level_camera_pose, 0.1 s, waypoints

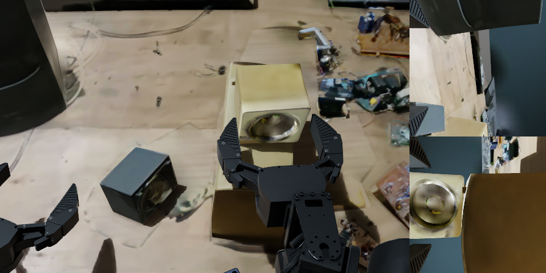R 97 571 435, -6 15 99, -100 -1 -6, 108. L -240 650 385, 30 29 91, 95 1 -31, 108. Camera 787, 0 82 57, 100 0 0
R524643359494515599400499494108 L440663346530529591595501469108

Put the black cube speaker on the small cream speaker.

R524643354493517598400499493108 L447666340539532587591500459108
